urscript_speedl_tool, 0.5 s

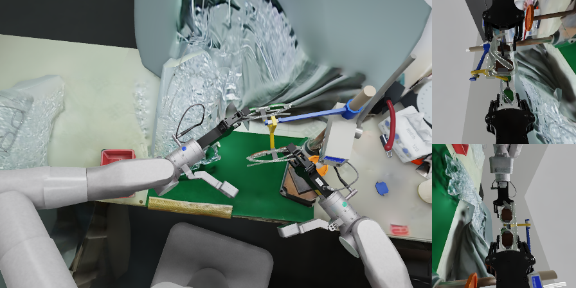R 181 758 205, -63 -10 77, 2 -99 -11, 46. L 69 756 299, 81 -6 58, 1 100 10, 45. Camera 1003, 0 96 29, 100 0 0

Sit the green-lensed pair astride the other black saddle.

speedl(in_tool([0.001, -0.011, 0.000, 0.00, 0.00, 0.00]), a=5) # right
rq_move(255) # right
speedl(in_tool([0.001, 0.011, -0.001, 0.00, 0.00, 0.00]), a=5) # left
rq_move(253) # left
